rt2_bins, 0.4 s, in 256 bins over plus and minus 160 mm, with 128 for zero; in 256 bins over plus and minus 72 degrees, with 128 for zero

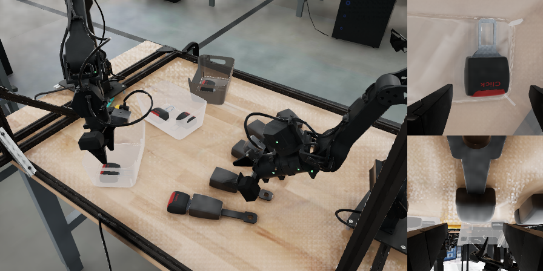R -93 -120 48, -18 81 -56, -97 -22 -1, 67. L -239 165 74, -10 -23 -97, -82 -54 22, 61. Camera -647 -421 705, 62 44 -65, 58 -82 0

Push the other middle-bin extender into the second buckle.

0 127 130 119 128 128 128 37 126 123 111 128 128 128 61
